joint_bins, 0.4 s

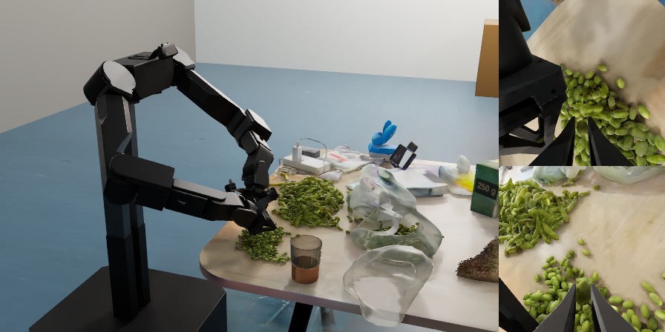R joints -46 45 68 -72 -76 21 23, 521 -197 65, 47 67 -58, 63 -71 -31, 15. L joints 55 2 -73 61 2 -44 -21, 463 -191 64, 19 -63 -76, -77 38 -51, 13. Camera 975 -1676 818, -31 89 -34, 94 33 0

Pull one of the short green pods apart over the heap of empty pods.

130 128 125 127 129 127 130 33 128 128 128 130 128 128 126 32
